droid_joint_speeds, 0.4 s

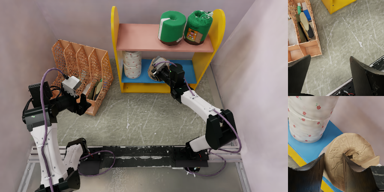R joints 24 84 57 17 -11 -25, 422 -98 260, 81 56 -16, 57 -72 38, 31. L joints 16 46 70 -68 43 32, 191 257 298, 70 -49 -52, -56 -83 2, 75. Camera -175 -5 946, 52 -3 -86, -1 -100 3

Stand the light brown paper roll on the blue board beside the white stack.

[-0.02, 0.12, -0.08, 0.21, -0.02, 0.00, 1.00, 0.00, 0.00, 0.00, 0.00, 0.00, 0.00, 0.15]
